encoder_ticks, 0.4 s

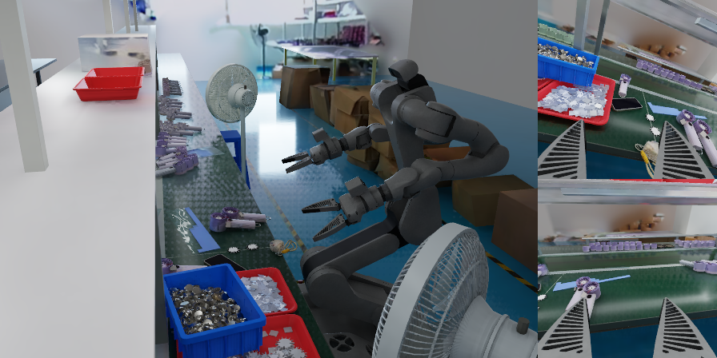R joints -143 5 9 -167 5 -24 7, 219 -257 186, 94 1 -34, 0 -100 -2, 119. L joints 142 -17 -9 -167 -16 32 -12, 205 255 159, 92 -1 -40, 12 -94 31, 119. Base. Camera 461 1620 816, -8 -94 -34, -100 9 0
424,2103,2149,146,2109,1771,2132,119,3666,1849,1941,145,1861,2410,1913,119,0,0,2048

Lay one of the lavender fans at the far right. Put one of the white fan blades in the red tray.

424,2103,2149,146,2109,1771,2132,119,3666,1849,1941,145,1861,2410,1913,119,11,17,2036
